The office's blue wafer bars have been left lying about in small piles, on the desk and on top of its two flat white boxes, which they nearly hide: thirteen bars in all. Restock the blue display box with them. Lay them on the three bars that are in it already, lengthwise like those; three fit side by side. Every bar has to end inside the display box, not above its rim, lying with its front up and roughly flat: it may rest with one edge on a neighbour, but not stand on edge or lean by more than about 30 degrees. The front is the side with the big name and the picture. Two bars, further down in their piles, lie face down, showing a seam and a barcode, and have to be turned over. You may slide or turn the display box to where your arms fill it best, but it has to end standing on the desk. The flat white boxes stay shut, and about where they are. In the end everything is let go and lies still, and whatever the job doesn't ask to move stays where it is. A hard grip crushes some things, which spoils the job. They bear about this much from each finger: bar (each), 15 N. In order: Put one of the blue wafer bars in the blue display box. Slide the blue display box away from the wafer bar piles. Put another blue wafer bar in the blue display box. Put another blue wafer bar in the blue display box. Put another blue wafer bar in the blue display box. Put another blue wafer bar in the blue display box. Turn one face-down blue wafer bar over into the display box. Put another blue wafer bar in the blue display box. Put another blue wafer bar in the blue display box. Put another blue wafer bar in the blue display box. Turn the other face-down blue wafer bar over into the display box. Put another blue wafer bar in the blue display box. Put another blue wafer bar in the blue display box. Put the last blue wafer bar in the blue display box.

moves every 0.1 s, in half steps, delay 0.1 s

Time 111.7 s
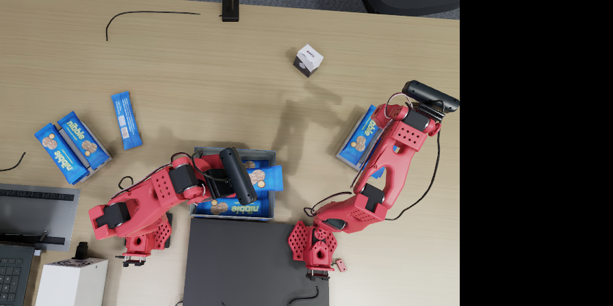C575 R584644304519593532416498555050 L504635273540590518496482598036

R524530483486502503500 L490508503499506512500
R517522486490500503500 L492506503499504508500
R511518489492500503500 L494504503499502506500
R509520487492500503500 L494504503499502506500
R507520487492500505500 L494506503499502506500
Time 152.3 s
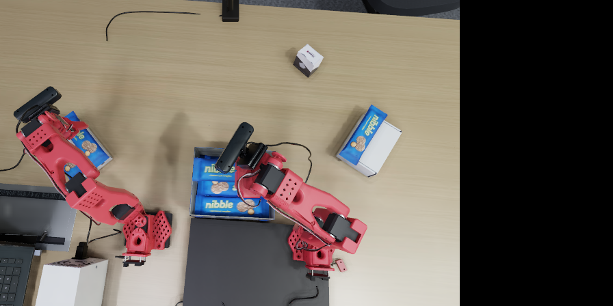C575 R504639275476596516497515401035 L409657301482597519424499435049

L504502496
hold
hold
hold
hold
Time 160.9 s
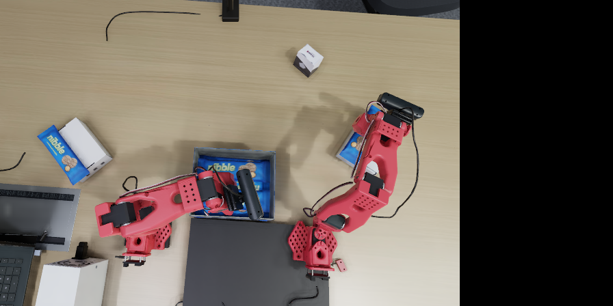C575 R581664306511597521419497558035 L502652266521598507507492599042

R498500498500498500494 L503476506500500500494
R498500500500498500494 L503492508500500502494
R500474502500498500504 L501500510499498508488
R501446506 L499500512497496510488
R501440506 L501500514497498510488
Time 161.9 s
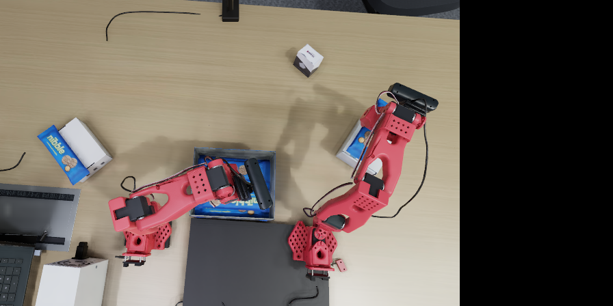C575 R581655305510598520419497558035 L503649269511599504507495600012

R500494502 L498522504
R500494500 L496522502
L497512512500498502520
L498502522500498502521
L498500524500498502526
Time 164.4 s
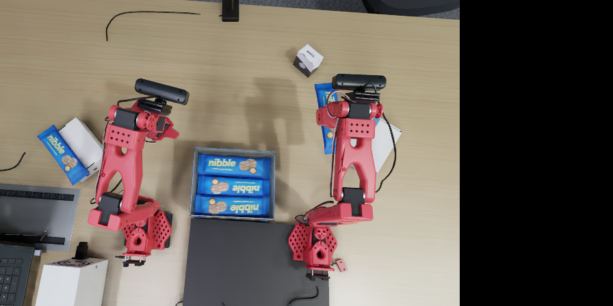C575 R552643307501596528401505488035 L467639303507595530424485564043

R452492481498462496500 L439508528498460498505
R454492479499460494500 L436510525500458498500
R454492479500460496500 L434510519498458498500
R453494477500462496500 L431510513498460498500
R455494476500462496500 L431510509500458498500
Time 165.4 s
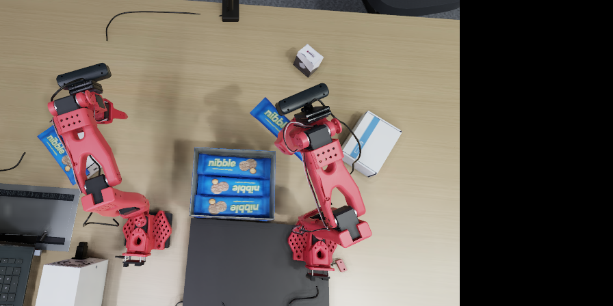C575 R527638295487595529433513427035 L432644309490596526401489500048

R474504479498478496500 L457508490500476498500
R459502470498466496500 L438512484500466498500
R470502477498476498500 L452510487500472498500
R471504475500478498500 L458508484500474498500
R458504464500468498500 L441512476500466498500
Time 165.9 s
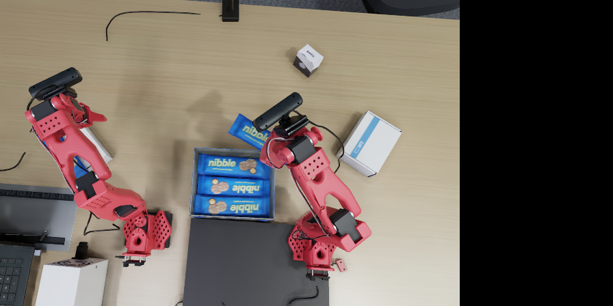C575 R518637289482595525451514414035 L421646306486597522403491478048

R467504473498476498500 L454510481500474498500
R471504475498478498500 L462514478500476498500
R462504464500470498500 L449522469500468496500
R471506469498476498500 L457522470498472496500
R477504474498480498500 L469520475500478496500
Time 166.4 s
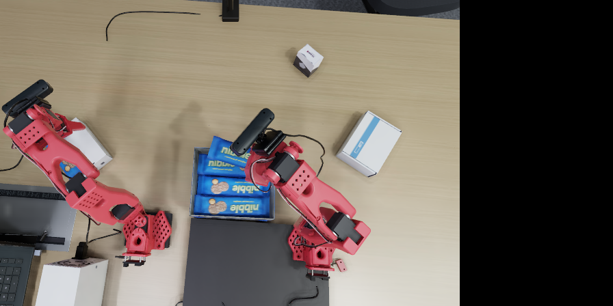C575 R509637281477595520473514405035 L409650300483597518411492456048

R477504472500478498500 L469522475500478498500
R479504474500480498500 L471524473498478496500
R484506480498486498500 L478520478498482496500
R488504485500488498500 L482516484500486498500
R491504487500490498500 L486516485498490498500
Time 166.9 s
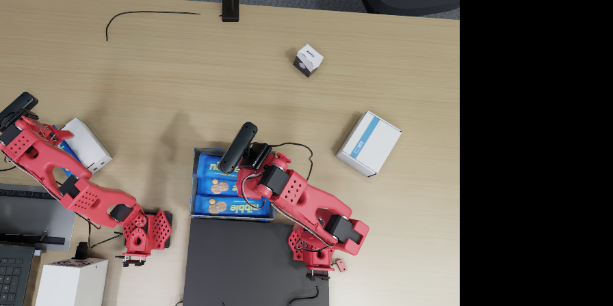C575 R505637274474595517488514402035 L402653295480597516418493443048

R493504489500492498500 L488514483498490496500
R493504489500492498500 L490514485498490496500
R493504489500492498500 L491514487500490498500
R493504491500492498500 L490516485500490498500
R493504491500494498500 L490514485500490496500
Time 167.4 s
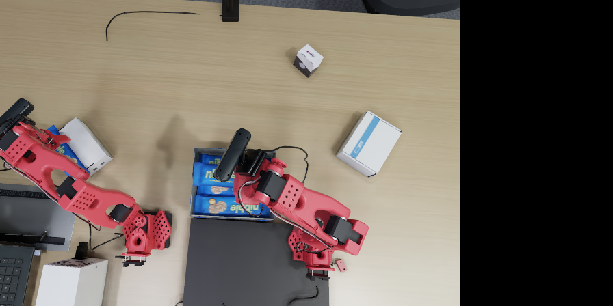C575 R503637272473595515494514401035 L400656293480597515421493439048

R493504493 L493510489500492496500
R496504496 L495506492500494498500
L495502494
L497502494
L497502494
L497504494
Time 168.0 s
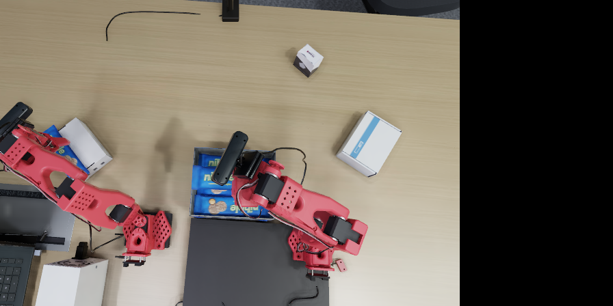C575 R502638271473595514496514401035 L399657292480597514423494437048

L498502496
hold
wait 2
R502526496495502492500 L500512500
R501550494490504485500 L502524500
R501552494491504487500 L502528500
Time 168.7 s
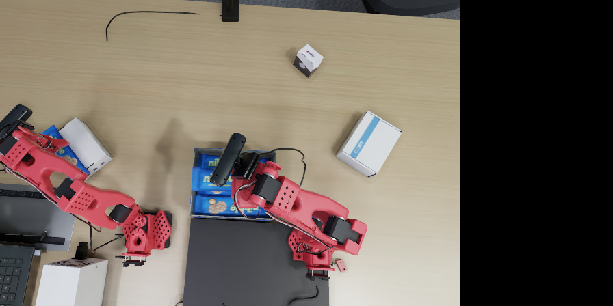C575 R502641270477596512497512401035 L398659291480597514424494436048

R500544496495502492500 L502526498
R500530498 L502520498
R502518500500502500500 L500516500
R500510500500502502514 L503506506500502500494
R500504500500502502509 L507500507500504500494
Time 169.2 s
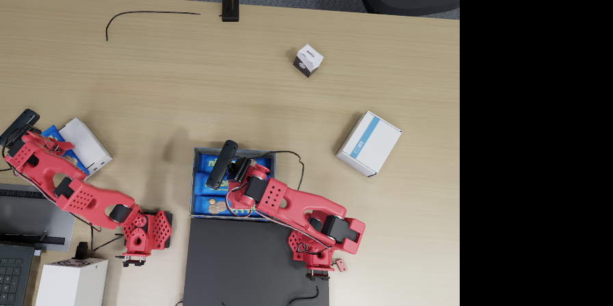C575 R502650269483598509497509400037 L398664291480597514424494435047

R500496500500502502505 L507498507500502500488
R500492498 L507498507502502500488
R496468500505498508500 L505500508500502500488
R496448500507496513500 L502500504500502500488
R510440519510510517500 L502498504500502502494
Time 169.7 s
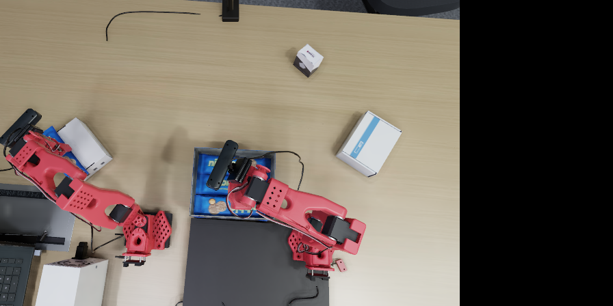C575 R502646269480597510496510401044 L399664291481597514424494435035

R526446536507522513500 L502498504500502502494
R519468528505516508500 L504500504500504500494
R525492528502520502500 L502500504500502500504
R540502540498530498500
R549502545498536498500 L503470506
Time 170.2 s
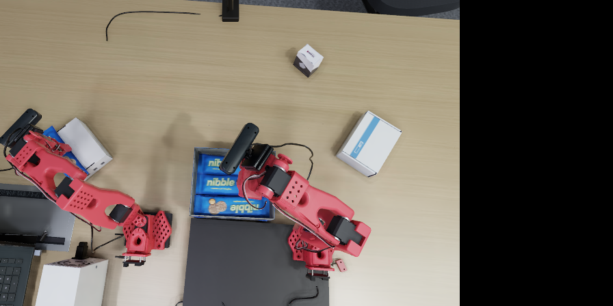C575 R506638276474595519480514403044 L399664291480597514424494435035

R550502541498536498500 L501440508500504502500
R548500535500532498500 L514434523503516506500
R545500528500530500500 L530442535505526508500
R536502520498524500500 L531460533503526506500
R540502522500526500500 L535472531503528506500
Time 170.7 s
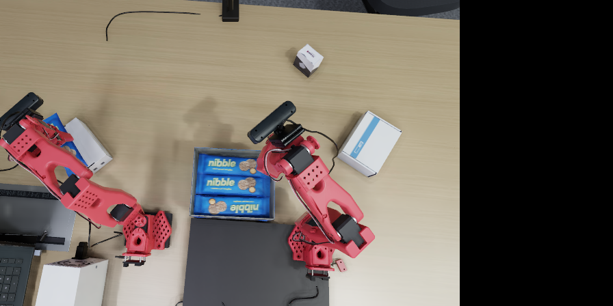C575 R517638286480595525453514413044 L405654296484598515417495444035

R549500525502532502500 L550478535500534504500
R536500518502522502500 L537486524500524502500
R536500514502522502500 L536486520502524504500
R550500517502530502500 L551480527502532504500
R537500512502522502500 L538486518500524502500
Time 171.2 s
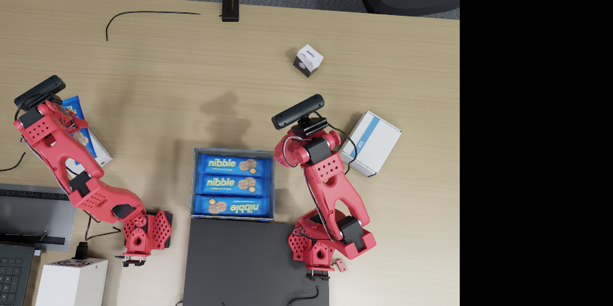C575 R528638291487595529434514426044 L416649304485597520406493466035

R537500508504522502500 L535486513502524504500
R551500511506530501500 L552480521505532506500
R537500508504522502500 L540486516502524502500
R536502502504522502500 L537488508500522502500
R551502503508530501500 L555482510502534504500
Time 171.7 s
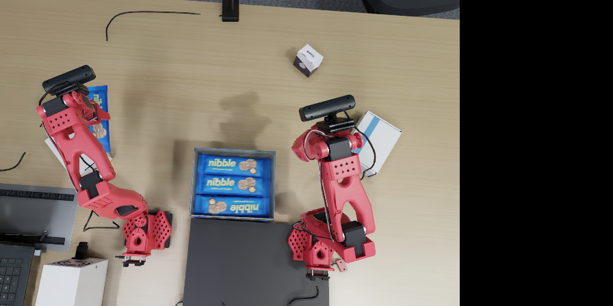C575 R538638294492594534420515441044 L428647309489596524401491488035

R534502503504520502500 L539484510504526504500
R524502500502514500500 L537490504502522502500
R530502499504516500500 L557484502502534502500
R520502500504512500500 L568482501502540504500
R506502499 L564484496502538504500
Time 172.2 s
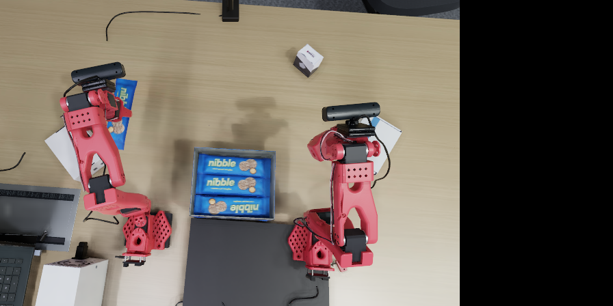C575 R546638294498592538412516456044 L442643311494596528402489516035

L563484492502538504500
L563482488504538504500
L563484484504538504500
L560486482504540502500
L558486478502540502500
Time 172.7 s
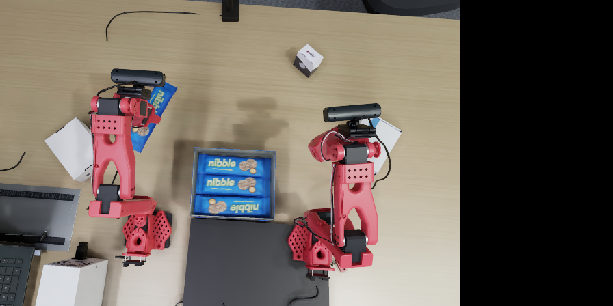C575 R546638294498592539411516457044 L460640308503595532413486548035

L558486476504538502500
L558488474504538502500
L555490472504538502500
L555492468504540502500
L555492466502540500500
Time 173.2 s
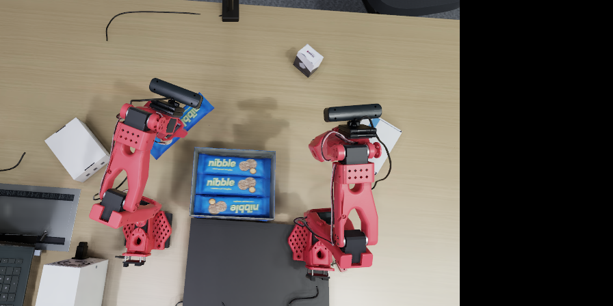C575 R546638294498592539411516457044 L476637301513594531436485575035

L555492464502538500500
L555492464504538498500
L552494461504538500500
L552496457502540500500
L550496453502540500500
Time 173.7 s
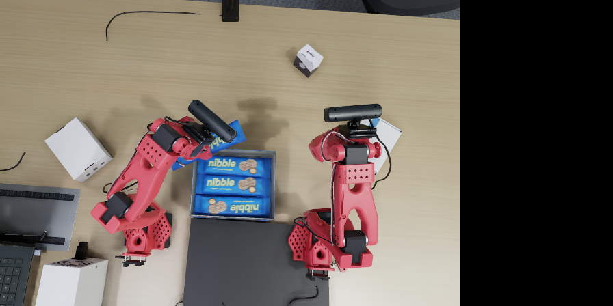C575 R546638294498592539411516457044 L490637290522595524466484593035

L542496456502534498500
L525496471502522498500
L518496476502518500500
L519496474502520500500
L518496476502518498500
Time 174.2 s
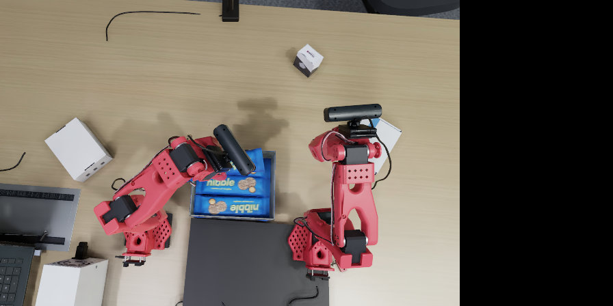C575 R546638294498592539411516457044 L499637280528594518490484598035

L514496480502514498500
L511496485502512500500
L509496487502510500500
L509496489502508498500
L507496489502508498500
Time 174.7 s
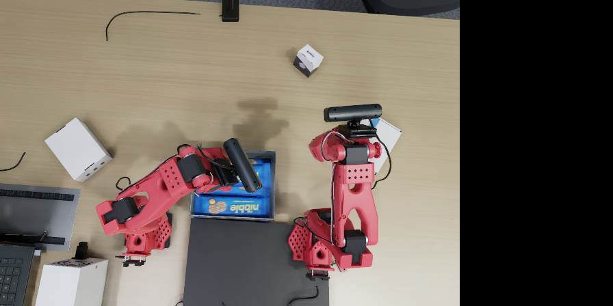C575 R546638294498592539411516457044 L502637275529594515500484599035

L507496489502508500500
L507496489500508500500
L505496493502506498500
L502496498
L500496500
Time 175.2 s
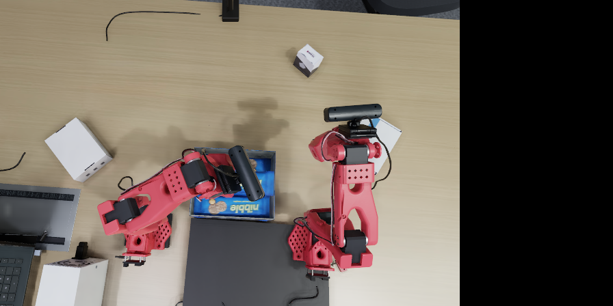C575 R546638294498592539411516457044 L503637273530595513506484599035

L502496502
L502496502
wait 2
L502516520499498506500
L504536540497496514500
L502548538496494517500
L498548524495496513500
L497534512497498506500
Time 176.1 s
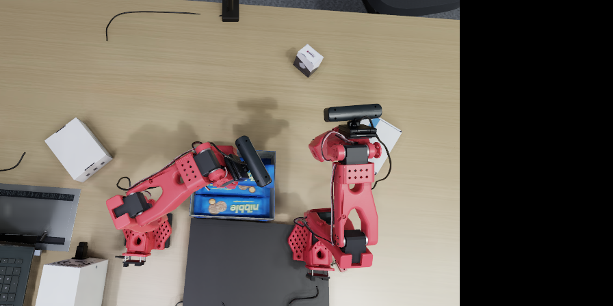C575 R546638294498592539411516457044 L504644278523597512507486599035

L497522506
L496510504500498500514
L496506504500498500508
L499498506502498498505
L497494506
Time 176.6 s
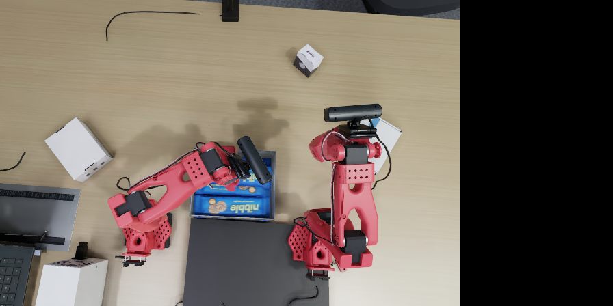C575 R546638294498592539411516457044 L504648278520597511507487599044

L500470500503498494500
L503446494507500485500
L487442511508488483500
L469454531507474487500
L456478547503464494500
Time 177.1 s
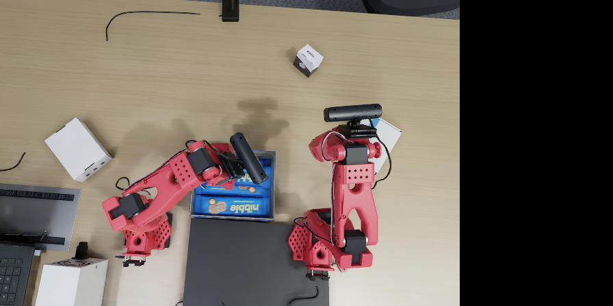C575 R546638294498592539411516457044 L502640279526595516503483598044

L453494549500462498500
L446500546498462500500
L444502542498462500500
L444502538500462500500
L443502534500462500500
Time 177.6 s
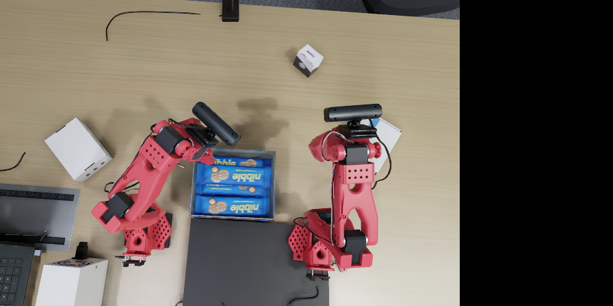C575 R546638294498592539411516457044 L489637291522594526471481594044

L440502526500464500500
L446502520502468500500
L463500514502476498500
L469502507502480498500
L466502505504480498500
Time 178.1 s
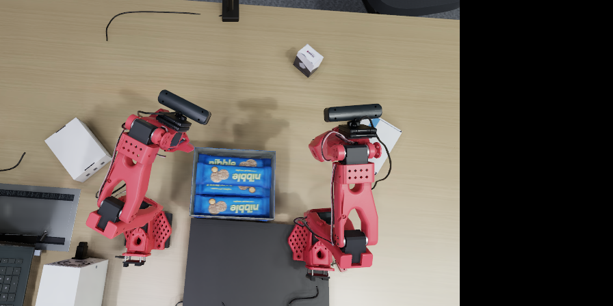C575 R546638294498592539411516457044 L477637297515594531448481584044

L470502505502482498500
L474502505502486500500
L480502502502488500500
L482504500504488498500
L482504500504488498500
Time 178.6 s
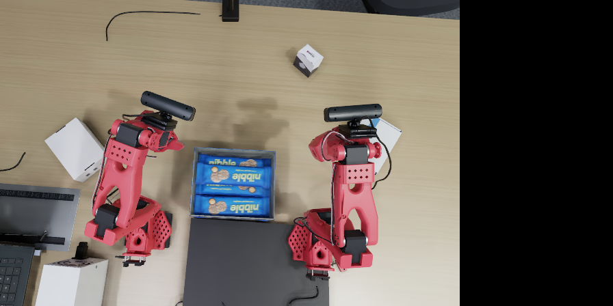C575 R546638294498592539411516457044 L471638297513593535439479576044

L482504500502490500500
L484502500504490500500
L486502501504490498500
L492502501502494500500
L496502500
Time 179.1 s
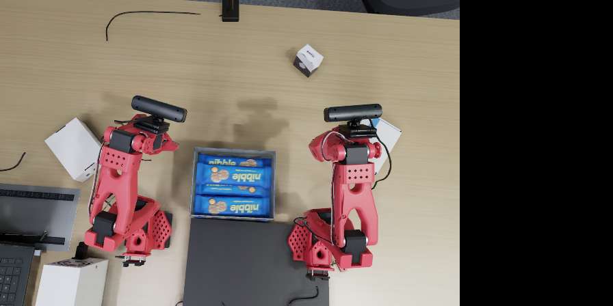C575 R546638294498592539411516457044 L468638297511592539434478572044

L496500502
hold
hold
hold
hold
